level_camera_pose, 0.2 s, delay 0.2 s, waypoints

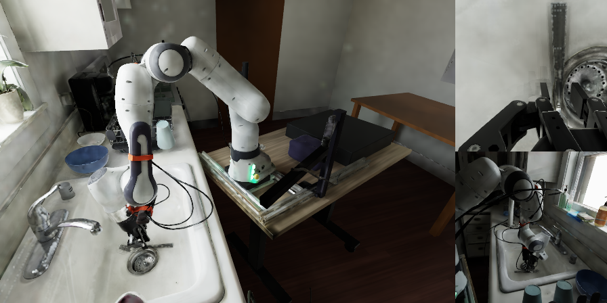R -318 767 597, 26 97 2, 9 0 -100, 30. Camera 605, 0 51 86, 100 0 0
R421692399526597502509500400030

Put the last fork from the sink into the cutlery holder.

R419694398526597503510500400030
